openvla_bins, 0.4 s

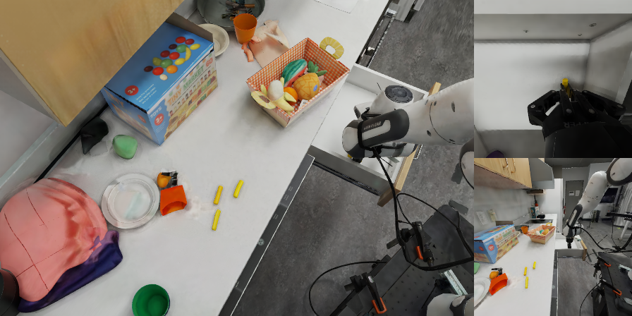R 402 -4 1166, 0 46 89, -50 77 -40, 12. Camera 906, 0 -45 -89

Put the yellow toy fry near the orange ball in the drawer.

127 128 128 128 128 128 0
